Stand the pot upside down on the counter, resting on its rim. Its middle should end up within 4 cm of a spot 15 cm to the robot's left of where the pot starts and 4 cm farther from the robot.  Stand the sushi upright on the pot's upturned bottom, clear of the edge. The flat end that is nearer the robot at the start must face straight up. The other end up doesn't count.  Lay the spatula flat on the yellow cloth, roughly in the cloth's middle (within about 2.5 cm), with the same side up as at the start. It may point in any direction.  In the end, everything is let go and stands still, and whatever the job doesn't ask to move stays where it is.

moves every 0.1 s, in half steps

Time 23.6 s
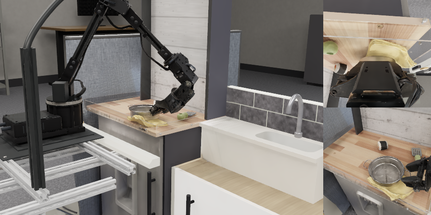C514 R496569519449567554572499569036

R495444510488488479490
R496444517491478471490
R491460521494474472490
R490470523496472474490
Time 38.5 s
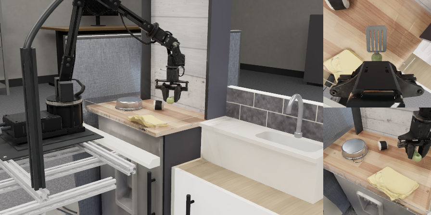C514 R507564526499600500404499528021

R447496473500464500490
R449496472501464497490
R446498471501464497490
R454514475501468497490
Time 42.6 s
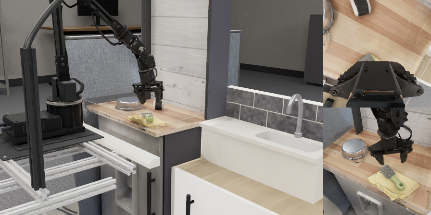C514 R493566530523596513411516542044

R499500530511528485500
R497502531512526487500
R498504533512526487500
R497506531512528487500
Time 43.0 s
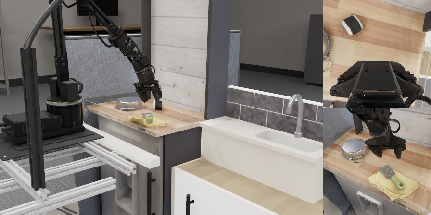C514 R493565535536592515424519563044

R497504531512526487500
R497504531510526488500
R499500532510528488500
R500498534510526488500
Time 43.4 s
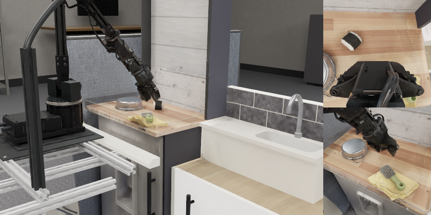C514 R494566541549586514447517583044

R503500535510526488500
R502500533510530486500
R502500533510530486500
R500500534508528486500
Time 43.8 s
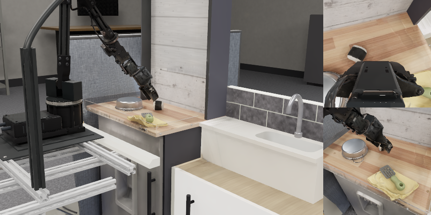C514 R494566547559581507471513595044

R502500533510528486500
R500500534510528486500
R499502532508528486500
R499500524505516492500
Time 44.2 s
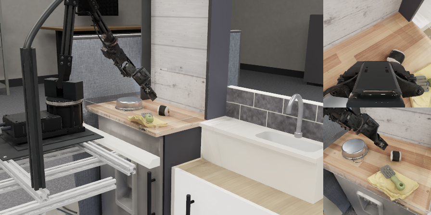C514 R495567552565576499493507599044

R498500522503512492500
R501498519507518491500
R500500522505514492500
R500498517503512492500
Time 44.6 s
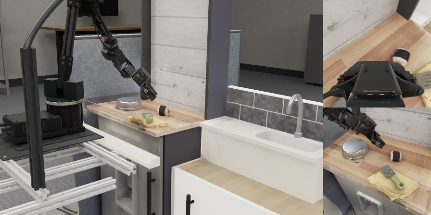C514 R495567555569572495504503600044

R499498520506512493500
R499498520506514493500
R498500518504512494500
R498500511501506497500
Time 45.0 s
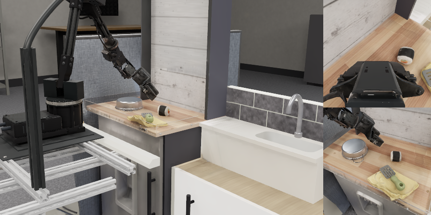C514 R496567558571570492512499599044

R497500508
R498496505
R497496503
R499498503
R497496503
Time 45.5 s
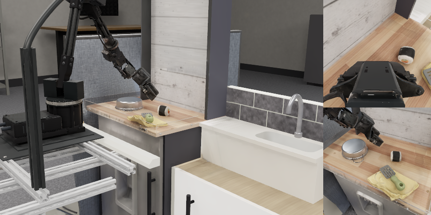C514 R496567558571570491513499599044

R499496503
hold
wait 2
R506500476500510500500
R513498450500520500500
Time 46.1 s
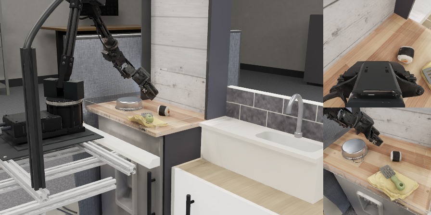C514 R495567558571570490514499599044

R515496445502526499500
R519496443500528500500
R515496456500522500500
R512496463502518499500
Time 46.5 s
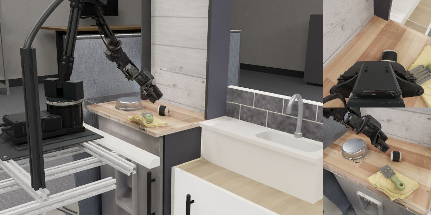C514 R498567549568570479530500595044

R507496474502512499500
R507496478500510500500
R507498478500510500500
R508498476499510498500
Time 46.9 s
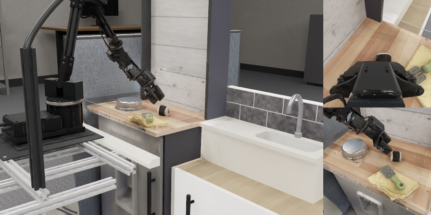C514 R499567546567570475536500593044

R506498476499510498500
R507498478500510500500
R507496480502510499500
R506496483502508499500
